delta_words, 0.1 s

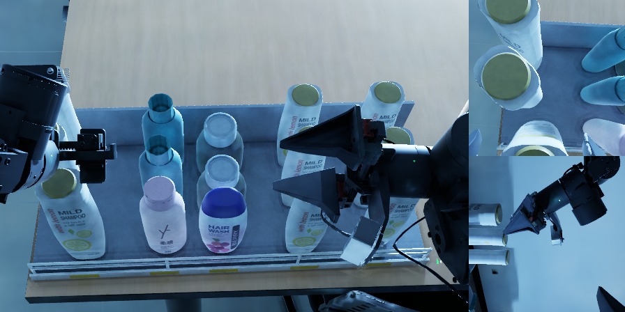R 81 548 326, -100 -1 2, 0 -100 -1, 85. L -195 621 377, -3 82 57, 100 0 5, 71. Camera 872, 3 85 52, 100 -4 0

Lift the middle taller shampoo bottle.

R open 1 L left 11 up 4 away 9 tipnear 6 cw 2 open 6
